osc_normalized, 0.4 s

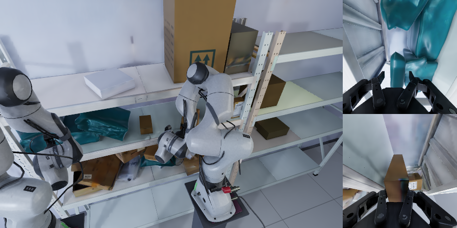R 448 -434 58, 64 -77 -2, -9 -10 99, 51. L 466 375 186, 97 24 0, 0 0 -100, 77. Camera -445 -17 907, 76 -25 -61, -31 -95 0

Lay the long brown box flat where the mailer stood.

[-0.019, -0.021, -0.067, -0.082, 0.082, 0.026, 0.74, 0.001, 0.003, 0.002, 0.000, 0.000, 0.000, -0.73]
